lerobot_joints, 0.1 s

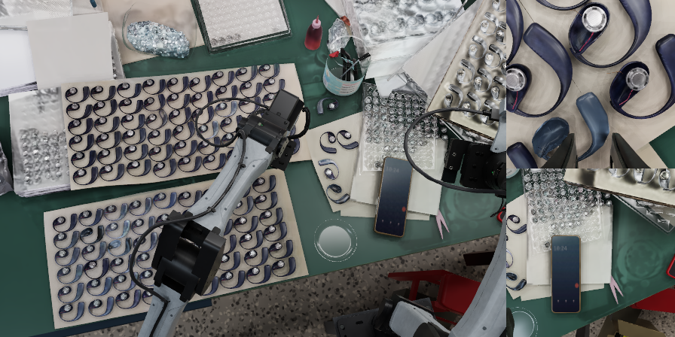R joints -35 76 98 -84 -6 -12, 234 -394 309, 44 -18 -88, -38 -93 0, 98. L joints -40 141 125 -59 -4 -4, 416 -91 40, 23 -11 -97, -58 -81 -5, 22. Camera 62 19 1049, 30 -6 -95, -20 -98 0
{"right_j1.pos": -35.3, "right_j2.pos": 76.1, "right_j3.pos": 98.0, "right_j4.pos": -84.1, "right_j5.pos": -6.4, "right_j6.pos": -11.8, "right_grip.pos": 100, "left_j1.pos": -40.2, "left_j2.pos": 141.2, "left_j3.pos": 124.7, "left_j4.pos": -59.1, "left_j5.pos": -3.9, "left_j6.pos": -4.1, "left_grip.pos": 23}

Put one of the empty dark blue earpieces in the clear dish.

{"right_j1.pos": -35.3, "right_j2.pos": 76.1, "right_j3.pos": 98.0, "right_j4.pos": -84.1, "right_j5.pos": -6.4, "right_j6.pos": -11.8, "right_grip.pos": 100, "left_j1.pos": -40.2, "left_j2.pos": 142.0, "left_j3.pos": 125.0, "left_j4.pos": -58.5, "left_j5.pos": -3.7, "left_j6.pos": -3.8, "left_grip.pos": 22}
